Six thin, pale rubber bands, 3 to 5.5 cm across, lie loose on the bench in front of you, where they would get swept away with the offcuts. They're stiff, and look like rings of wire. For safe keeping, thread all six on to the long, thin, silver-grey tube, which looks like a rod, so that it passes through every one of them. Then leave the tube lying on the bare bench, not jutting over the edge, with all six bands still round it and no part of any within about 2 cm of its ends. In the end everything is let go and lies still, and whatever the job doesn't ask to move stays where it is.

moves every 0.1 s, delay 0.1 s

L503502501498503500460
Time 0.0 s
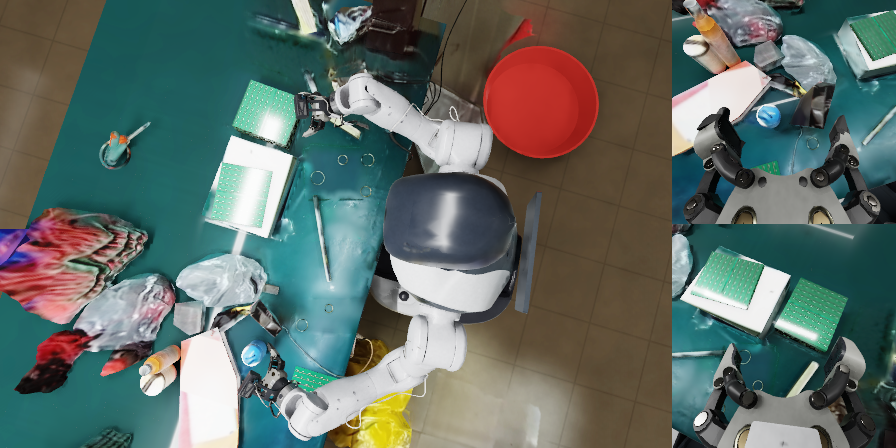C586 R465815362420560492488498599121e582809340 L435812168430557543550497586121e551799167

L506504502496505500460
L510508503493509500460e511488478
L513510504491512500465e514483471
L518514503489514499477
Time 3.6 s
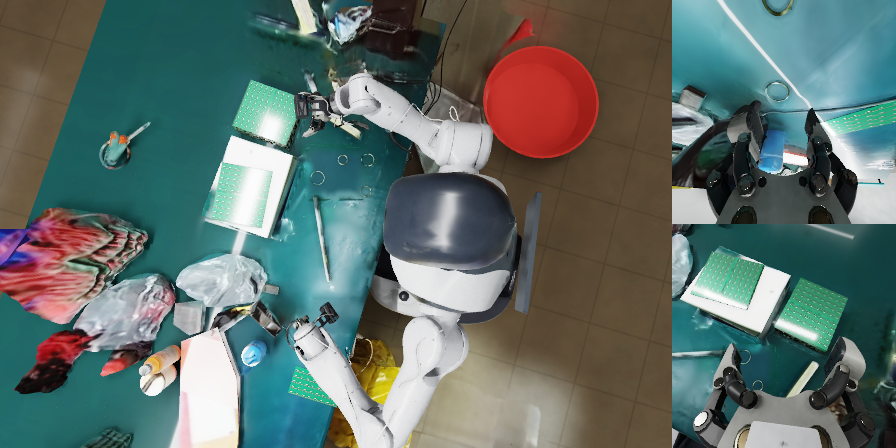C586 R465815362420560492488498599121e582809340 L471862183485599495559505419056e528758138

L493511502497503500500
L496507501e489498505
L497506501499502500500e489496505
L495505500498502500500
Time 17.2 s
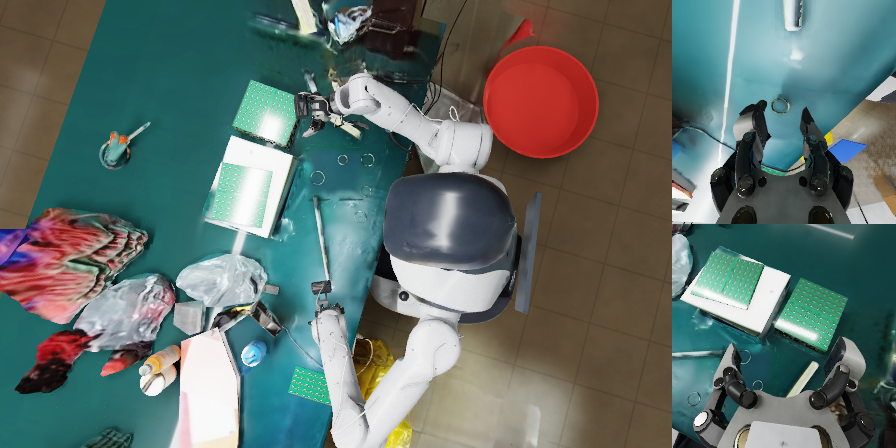C586 R465815362420560492488498599121e582809340 L492868202498599513599500517042e514747144

L497506496
L498506497
L498506497
L498506497
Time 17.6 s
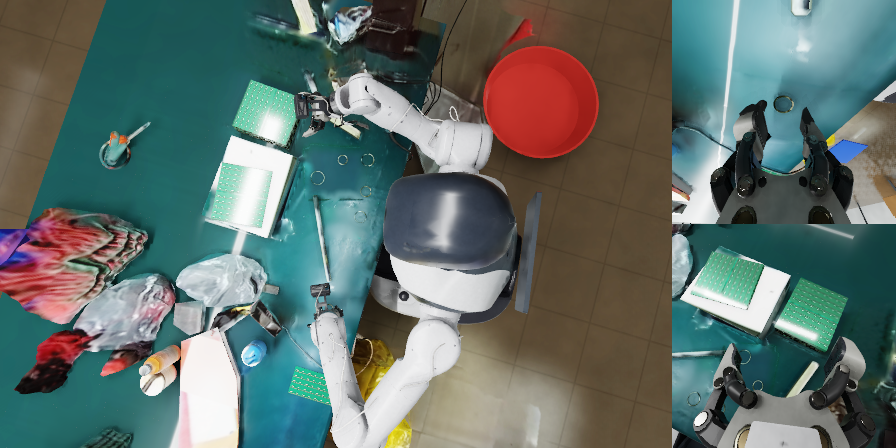C586 R465815362420560492488498599121e582809340 L492871200498599513598500518042e514747144

L498505498
L499503500
hold
L499500502
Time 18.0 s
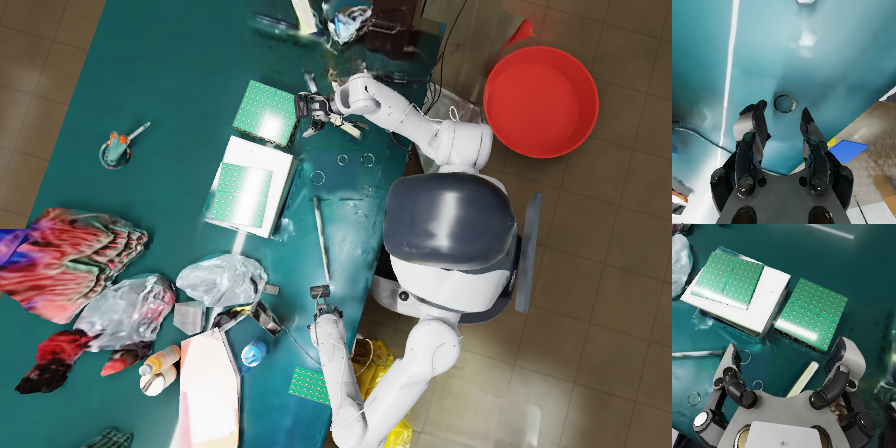C586 R465815362420560492488498599121e582809340 L491872199498599513598500518042e514748145

L499500502
L499499502
L499499502
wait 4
L500503500
L500506500500499500500
L500508499
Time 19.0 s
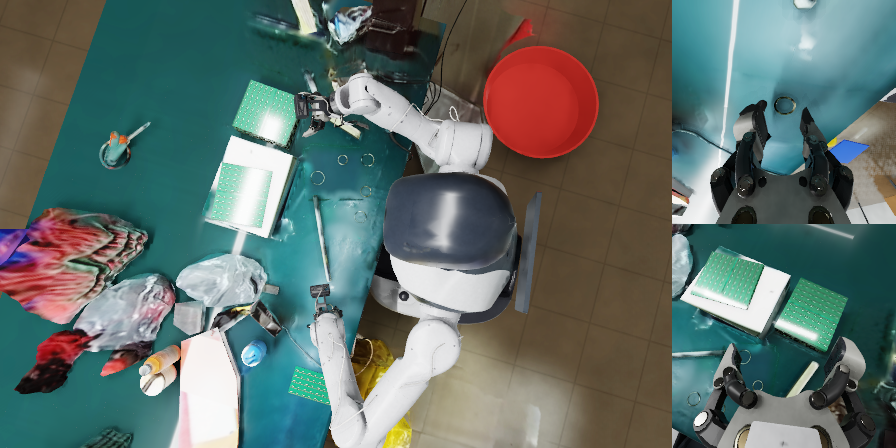C586 R465815362420560492488498599121e582809340 L491873199498599513599500517042e513748145

L500508500
L500506500
L501505500
L500505499
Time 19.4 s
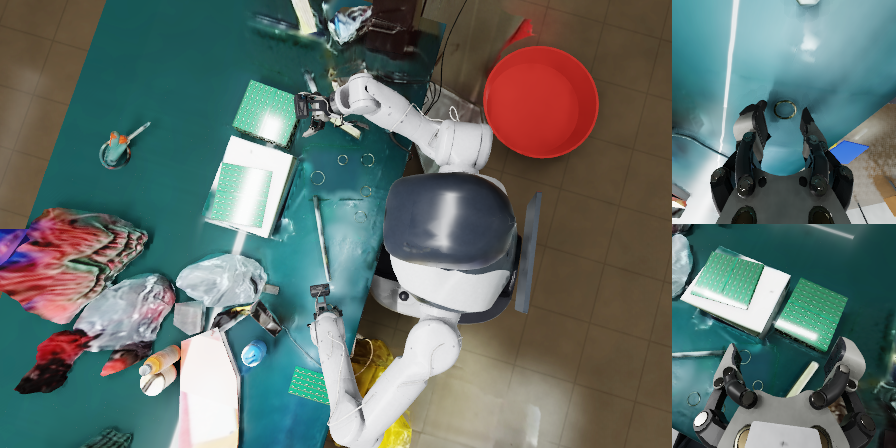C586 R465815362420560492488498599121e582809340 L491875199498599513598500517042e512750146

L500503499500499500495
L500502499500499500495
L501501500500500499495
L501501500500500499495
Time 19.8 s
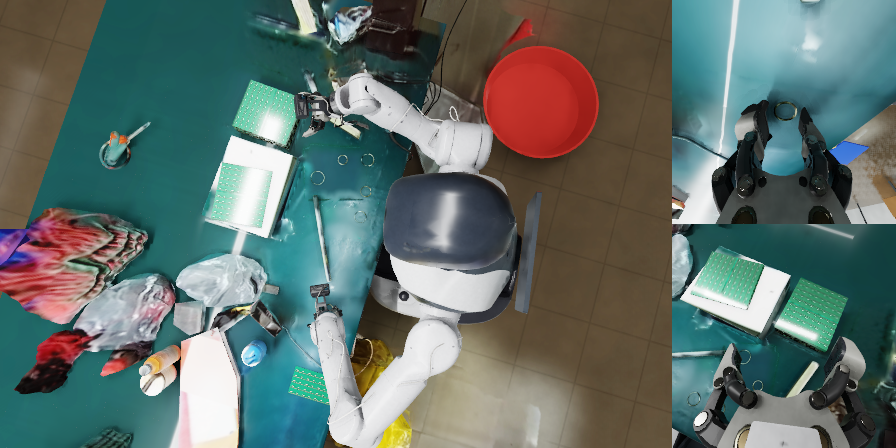C586 R465815362420560492488498599121e582809340 L491876199498599513598500518038e512750146

L500500500500499500495
L499500499500499500495
L501500499500500500495
L501500499500500500495
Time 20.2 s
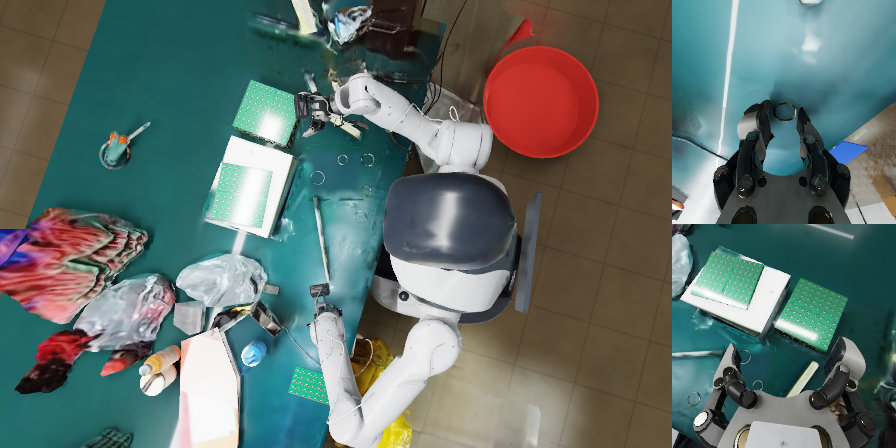C586 R465815362420560492488498599121e582809340 L491876199498599513598499518031e512750147

L500500499500500500495
L500500500500500500495
L500500500500500500495
L500500500500500500508
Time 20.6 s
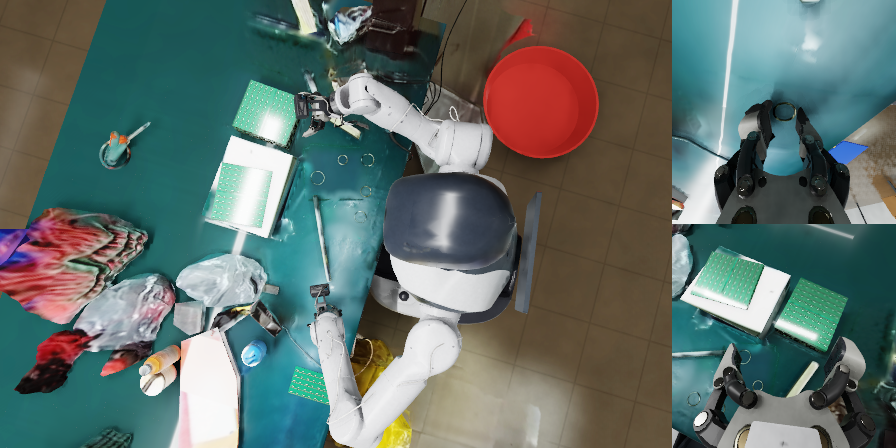C586 R465815362420560492488498599121e582809340 L491876199498599513598499518029e512750147

hold
hold
hold
hold
R505503499501498499460 L500490502
